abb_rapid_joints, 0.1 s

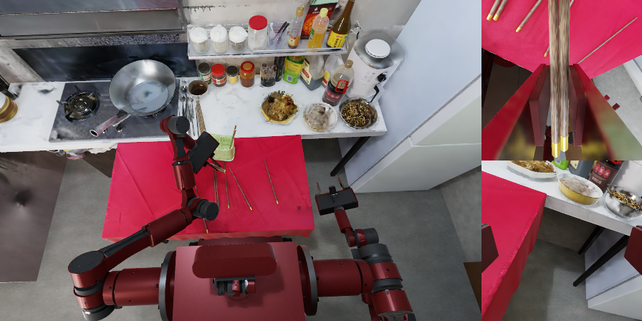R joints 74 -65 -81 -126 18 44 -8, 386 -423 131, 92 0 -40, 13 -95 28, 92. L joints -134 -133 82 -90 -1 139 -76, 448 84 236, -26 -52 -81, 77 -62 15, 13. Camera 18 -21 1273, 40 0 -92, -4 -100 -2
T_ROB_R: MoveAbsJ [74.3,-65.0,-80.9,-126.1,18.2,44.2,-7.6], vmax, fine, tool0;
T_ROB_R: g_MoveTo 91.6;
T_ROB_L: MoveAbsJ [-134.3,-132.6,82.1,-90.0,-1.1,139.4,-76.2], vmax, fine, tool0;
T_ROB_L: g_MoveTo 12.7;

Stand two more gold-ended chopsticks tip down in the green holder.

T_ROB_L: MoveAbsJ [-144.3,-131.6,68.1,-83.6,-7.0,135.4,-87.1], vmax, fine, tool0;
T_ROB_L: g_MoveTo 0.0;
